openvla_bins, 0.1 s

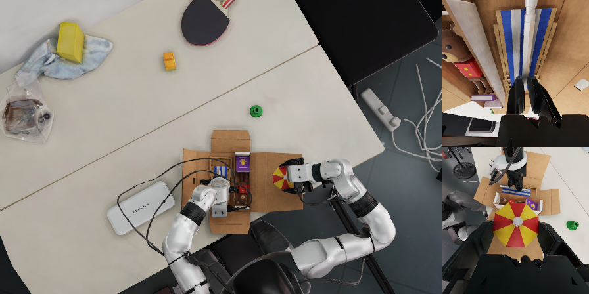R 180 89 1209, -73 18 65, -11 -98 15, 63. L -5 108 1326, -1 -11 99, -100 0 -1, 8. Camera 1354, 0 -14 -99

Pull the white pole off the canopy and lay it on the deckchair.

128 128 128 128 128 128 162 128 128 128 128 128 128 0
